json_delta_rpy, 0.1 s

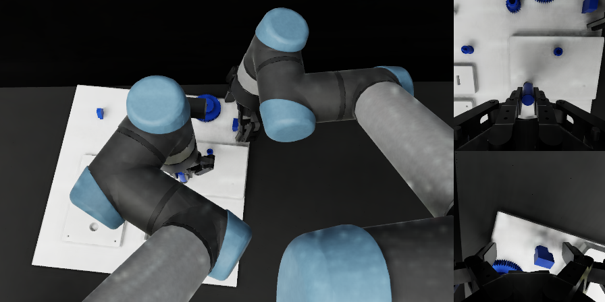R 614 -4 15, -6 24 -97, -97 -23 0, 85. L 480 99 72, 2 -1 -100, -12 -99 0, 15. Camera 224 19 848, 36 -1 -93, -2 -100 0

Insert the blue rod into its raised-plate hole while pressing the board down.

{"left": {"position": {"x": 0.0, "y": 0.0, "z": -1.0}, "rotation": {"roll": 0.3, "pitch": 0.3, "yaw": 0.0}, "grip": 0.00}}
